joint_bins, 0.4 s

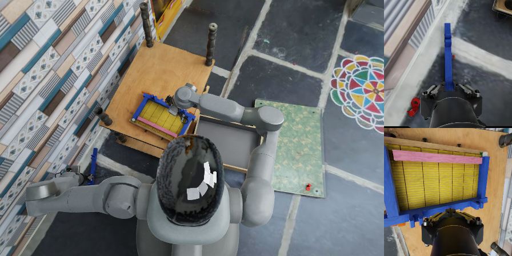R joints 24 76 -60 89 -18 -11 -65, 513 157 414, 29 34 -89, 31 85 42, 0. L joints 83 -18 12 -61 -83 6 13, 146 647 22, 25 3 -97, 13 -99 0, 20. Camera -41 0 1533, 36 2 -93, 9 -100 2

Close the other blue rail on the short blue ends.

128 128 128 128 128 128 128 0 141 146 126 110 113 123 124 0
